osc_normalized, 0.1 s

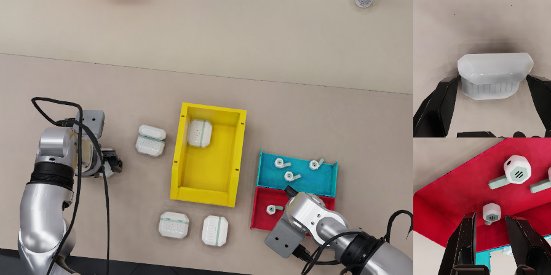R 289 -140 22, 25 -14 -96, 50 87 0, 26. L 317 253 16, 13 -7 -99, 10 -99 8, 65. Camera 107 15 1005, 29 4 -96, 15 -99 0

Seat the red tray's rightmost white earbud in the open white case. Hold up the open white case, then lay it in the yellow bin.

[-0.001, 0.002, 0.002, 0.006, 0.003, 0.001, 0.52, -0.004, -0.001, 0.000, 0.000, 0.000, 0.000, -0.45]
